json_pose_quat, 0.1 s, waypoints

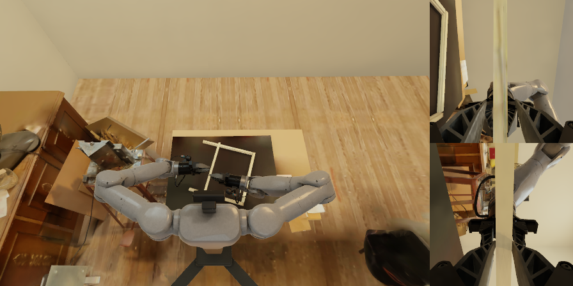R 271 3 251, 26 97 0, 1 0 100, 17. L 308 19 252, -2 -100 1, 2 0 100, 33. Camera -155 -25 1392, 48 1 -88, 0 -100 -1
{"right": {"position": [0.271, 0.003, 0.251], "rotation": [0.088, 0.095, 0.700, 0.702], "gripper": 0.017}, "left": {"position": [0.308, 0.019, 0.252], "rotation": [0.709, 0.705, -0.001, -0.016], "gripper": 0.033}}

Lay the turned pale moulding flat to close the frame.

{"right": {"position": [0.271, 0.002, 0.251], "rotation": [0.087, 0.090, 0.702, 0.701], "gripper": 0.000}, "left": {"position": [0.309, 0.016, 0.251], "rotation": [0.707, 0.707, 0.000, -0.014], "gripper": 0.027}}
